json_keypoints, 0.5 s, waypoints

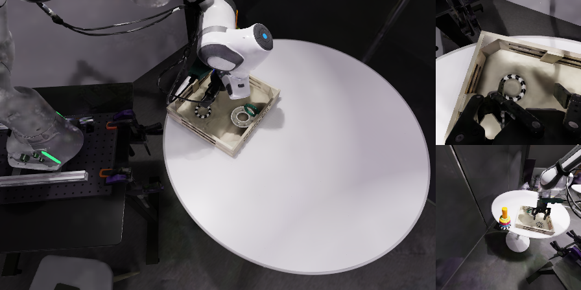R 472 139 68, -43 20 -88, 45 89 -2, 82. Camera 469 -437 826, 4 45 -89, 100 -8 0
{"arm": {"points": [524.5, 115.0, 173.3, 449.3, 93.6, 68.9, 495.4, 184.7, 67.0]}}

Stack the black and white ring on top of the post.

{"arm": {"points": [510.1, 94.9, 153.9, 440.3, 69.3, 46.8, 480.5, 163.3, 46.9]}}
